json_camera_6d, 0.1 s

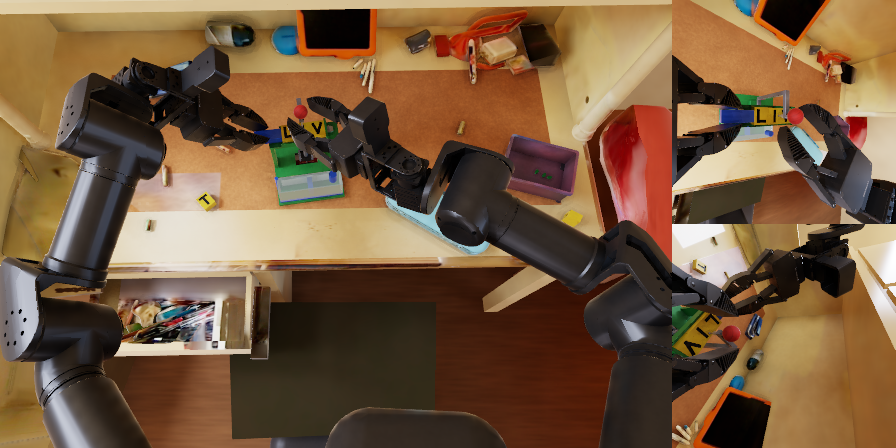R -56 -183 852, -73 -51 45, 66 -71 25, 44. L -136 -159 897, 67 15 73, 14 93 -33, 21. Camera 974, 0 -33 -94
{"right": {"position": [-0.056, -0.183, 0.852], "rotation": [-0.196, -0.476, -0.857, 0.657, -0.713, 0.246], "gripper": 0.044}, "left": {"position": [-0.136, -0.159, 0.897], "rotation": [0.730, -0.321, -0.603, 0.141, 0.935, -0.326], "gripper": 0.021}}

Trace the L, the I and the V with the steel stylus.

{"right": {"position": [-0.033, -0.167, 0.838], "rotation": [-0.197, -0.478, -0.856, 0.659, -0.711, 0.246], "gripper": 0.044}, "left": {"position": [-0.144, -0.159, 0.893], "rotation": [0.729, -0.321, -0.604, 0.141, 0.935, -0.326], "gripper": 0.040}}
